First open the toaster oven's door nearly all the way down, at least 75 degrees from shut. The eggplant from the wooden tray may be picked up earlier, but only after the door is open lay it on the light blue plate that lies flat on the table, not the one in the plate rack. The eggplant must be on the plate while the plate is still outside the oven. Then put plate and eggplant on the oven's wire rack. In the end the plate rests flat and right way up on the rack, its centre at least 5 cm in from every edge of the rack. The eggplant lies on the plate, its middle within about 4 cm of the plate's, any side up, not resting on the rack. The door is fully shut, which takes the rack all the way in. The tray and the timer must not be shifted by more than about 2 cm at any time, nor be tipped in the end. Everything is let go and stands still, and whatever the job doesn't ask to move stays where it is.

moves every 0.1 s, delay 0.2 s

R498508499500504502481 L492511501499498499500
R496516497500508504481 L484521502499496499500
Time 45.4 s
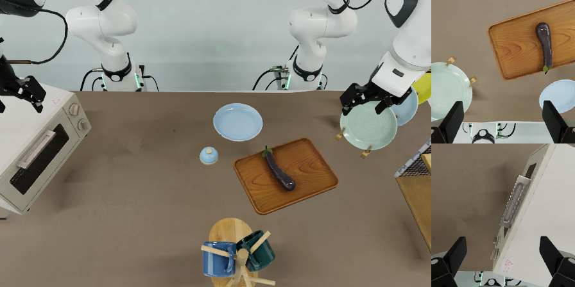C555 R385647372499600505400499499088e396589487 L596651381493599513401495489088e603591491

R492531495499516508460 L469540504497492498495
R488542492499521511462 L458555508496489497495
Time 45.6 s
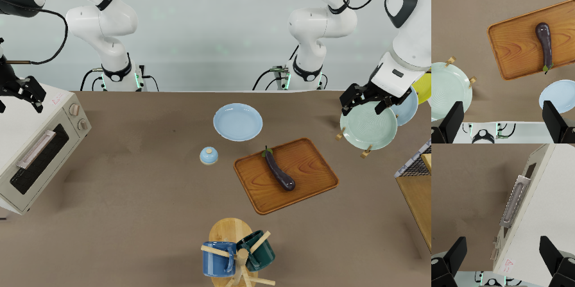C555 R384649372498600505400498503071e396589487 L594654381493599513401495488088e602591491

R487551492499522513460 L452563512495487496493
R487554493499522513460 L451565517495486496500
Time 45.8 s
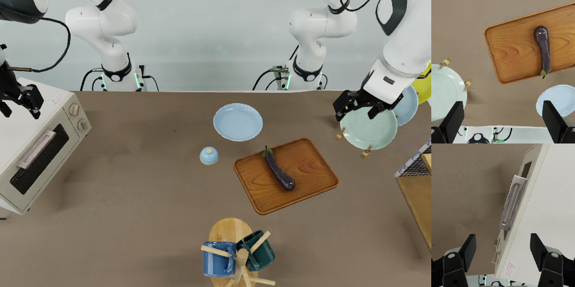C555 R382655371493600505401493514046e396589486 L587662379494599511402496483083e601591491

R490547496499516510461 L454562519495486496494
R492538498499511507471 L457560519494486495500
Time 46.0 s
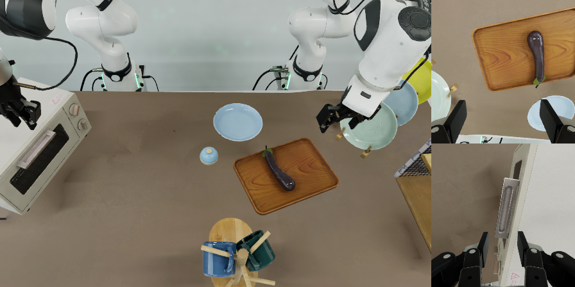C555 R381661370489599506403488523029e396589485 L580671380494599510403496478080e600591492

R494527500499506505485 L462556518494487495494
R494520501498503503500 L464553516494487495500
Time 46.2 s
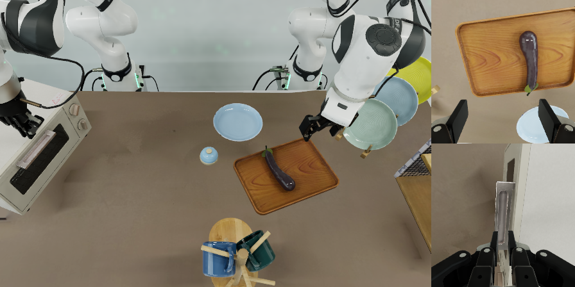C555 R380669369486599507406485529002e397590483 L572681381495600508404497471077e599591492

R496512502498501502500 L470545513495489495500
R496506502 L474540509495490496500
